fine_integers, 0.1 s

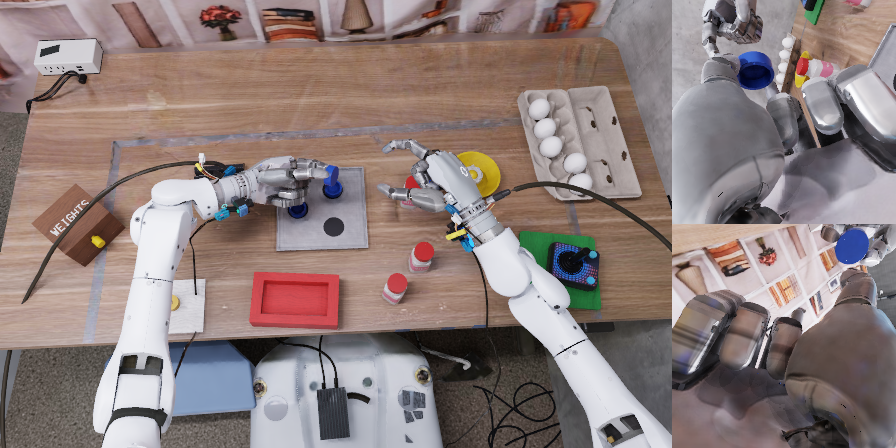R 533 -93 215, 32 85 -42, -92 18 -33, 55, tips -56 -131 233, -52 -197 234, -19 -137 131, 1 -142 128, 18 -151 119. L 544 14 188, -41 -89 19, 42 -38 -82, 34, tips -80 143 222, -81 189 223, -42 139 132, -21 145 131, -2 149 119. Camera 102 24 1036, 37 -2 -93, -6 -100 0
53318,-9290,21478,-14579,14371,5258,5500,-5616,-13124,23331,-5243,-19701,23374,-1897,-13740,13120,70,-14201,12825,1809,-15063,11899,54362,1358,18782,9333,16905,-23431,3362,-7954,14323,22160,-8092,18929,22258,-4167,13864,13156,-2071,14470,13141,-171,14921,11931

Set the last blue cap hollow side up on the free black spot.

53461,-15579,19949,-14290,16629,4727,5781,-5615,-13126,23331,-5241,-19696,23374,-1895,-13736,13126,70,-14201,12825,1809,-15063,11899,53969,1277,16952,13118,17520,-21285,2409,-7954,14323,22160,-8090,18926,22257,-4167,13865,13154,-2071,14470,13140,-171,14921,11931
